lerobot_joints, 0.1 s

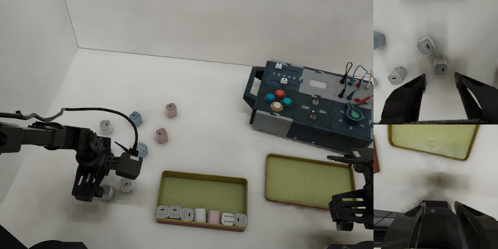R joints -2 -41 71 -1 59 -1, 106 -297 143, 0 0 -100, 1 -100 0, 52. L joints -10 3 55 0 32 88, 232 255 67, 0 0 -100, -99 16 0, 53. Camera -110 44 820, 57 0 -82, 0 -100 0
{"right_j1.pos": -2.2, "right_j2.pos": -41.2, "right_j3.pos": 70.7, "right_j4.pos": -1.0, "right_j5.pos": 59.3, "right_j6.pos": -1.4, "right_grip.pos": 78, "left_j1.pos": -10.5, "left_j2.pos": 2.6, "left_j3.pos": 54.7, "left_j4.pos": 0.0, "left_j5.pos": 32.0, "left_j6.pos": 87.5, "left_grip.pos": 79}

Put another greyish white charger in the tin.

{"right_j1.pos": -2.2, "right_j2.pos": -41.2, "right_j3.pos": 70.7, "right_j4.pos": -1.0, "right_j5.pos": 59.3, "right_j6.pos": -1.4, "right_grip.pos": 78, "left_j1.pos": -10.3, "left_j2.pos": 4.9, "left_j3.pos": 55.6, "left_j4.pos": -0.1, "left_j5.pos": 28.7, "left_j6.pos": 86.8, "left_grip.pos": 78}
